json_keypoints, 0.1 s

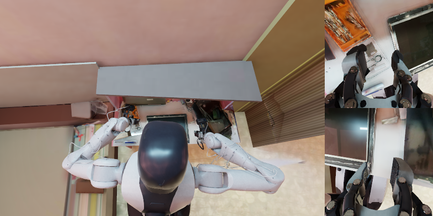R 299 -267 114, 42 26 -87, 20 -96 -20, 41. L 367 206 114, 39 -31 -87, -20 -95 25, 42. Camera 50 -12 1342, 33 2 -95, 5 -100 0
{"right": {"points": [248.1, -298.2, 218.1, 292.4, -237.0, 119.9, 304.6, -296.1, 107.8]}, "left": {"points": [320.1, 243.8, 218.1, 360.6, 176.8, 122.0, 373.2, 235.6, 106.4]}}

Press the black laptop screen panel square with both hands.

{"right": {"points": [268.1, -339.4, 240.8, 319.0, -257.0, 153.2, 345.7, -355.5, 137.0]}, "left": {"points": [306.5, 302.4, 248.7, 352.1, 217.1, 160.8, 377.9, 315.4, 140.0]}}
